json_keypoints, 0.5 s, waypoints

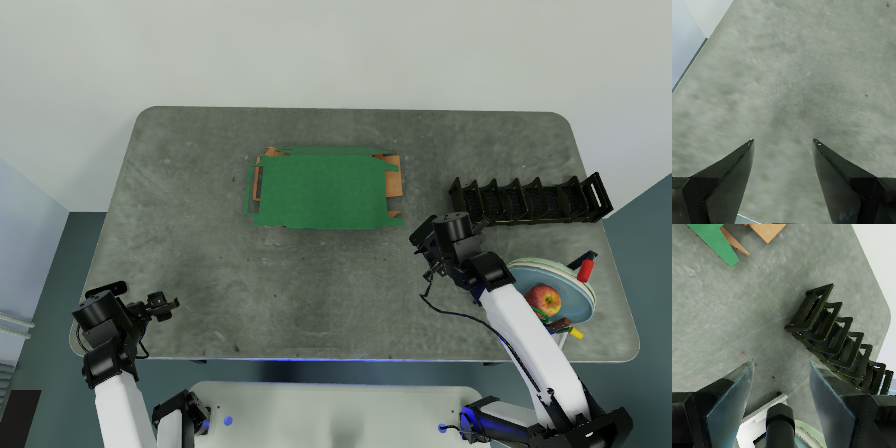R 360 -245 190, 60 -19 -77, 52 -64 56, 43. L 222 411 139, 59 22 -77, 35 -94 0, 48. Camera 15 13 959, 44 -1 -90, 2 -100 2
{"right": {"points": [287.4, -221.7, 283.4, 343.3, -224.4, 172.5, 376.4, -265.0, 208.4]}, "left": {"points": [150.9, 383.7, 232.3, 233.9, 379.0, 139.4, 210.0, 442.2, 139.4]}}

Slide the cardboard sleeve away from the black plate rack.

{"right": {"points": [374.0, -170.7, 254.4, 387.5, -169.4, 130.3, 450.1, -181.5, 156.1]}, "left": {"points": [150.9, 383.9, 232.4, 234.0, 378.9, 139.5, 209.9, 442.7, 139.5]}}
